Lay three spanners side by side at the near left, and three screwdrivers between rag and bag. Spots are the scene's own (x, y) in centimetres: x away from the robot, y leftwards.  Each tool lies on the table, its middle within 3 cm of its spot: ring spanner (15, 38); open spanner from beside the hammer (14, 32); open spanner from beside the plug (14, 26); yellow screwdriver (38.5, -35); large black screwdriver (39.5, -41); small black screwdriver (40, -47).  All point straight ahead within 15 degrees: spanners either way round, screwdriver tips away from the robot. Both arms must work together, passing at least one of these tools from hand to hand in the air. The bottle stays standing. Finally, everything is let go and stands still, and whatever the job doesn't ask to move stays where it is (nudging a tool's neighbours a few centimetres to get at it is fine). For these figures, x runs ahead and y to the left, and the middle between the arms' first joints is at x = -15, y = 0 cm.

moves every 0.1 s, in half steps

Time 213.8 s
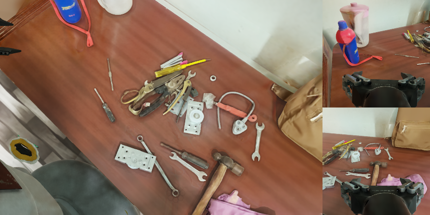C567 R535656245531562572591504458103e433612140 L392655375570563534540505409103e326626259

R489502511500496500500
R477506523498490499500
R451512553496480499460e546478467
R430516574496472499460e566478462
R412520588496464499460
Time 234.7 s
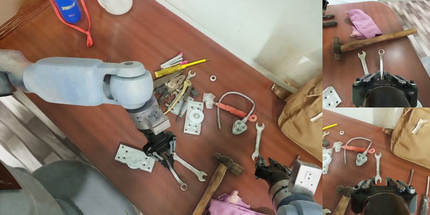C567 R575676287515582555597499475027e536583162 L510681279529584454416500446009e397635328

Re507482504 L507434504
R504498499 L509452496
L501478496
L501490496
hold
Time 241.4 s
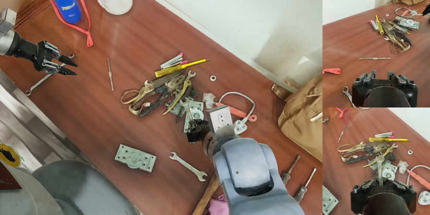C567 R519668314481582554594499535010e547578185 L436668353562579500506496400031e329541339

R366488530499460502491 L578466450501566490500
R366486530500460500491 L573468460503556490500
R421492516500476500491 L551476479502536492500
R421492516500476500491e509484558 L557470474501544490500e583460562
R405494522498470499491e507482581 L566474454500560492500e648404596
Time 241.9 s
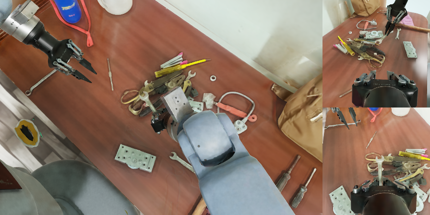C567 R492666320467582546580499560010e549577201 L454660341561573469457499410031e334552345

R381486528500462500491 L566484445502564494500
R414492520500472500491 L554504454501544496500
R434494515500480500491 L549518465501526498500
R464498509500488500491e498472547 L537530469500512500500
R480500505500492500491e501464535 L532536473
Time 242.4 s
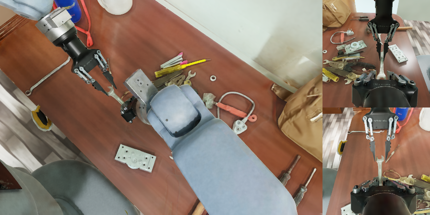C567 R472664324457582538566500575010e549574217 L468662330552572454432501426031e361544358

R501502502 L518528478
L512518487
Re499482512 L507508496
Re499482512
hold
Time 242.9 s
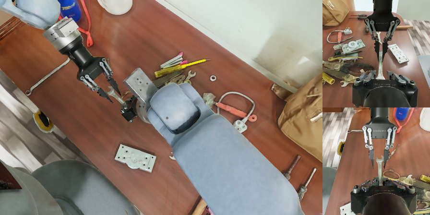C567 R473664324458582538566499575010e549570220 L470666327551572453432501427031e366546359

hold
hold
hold
hold
hold
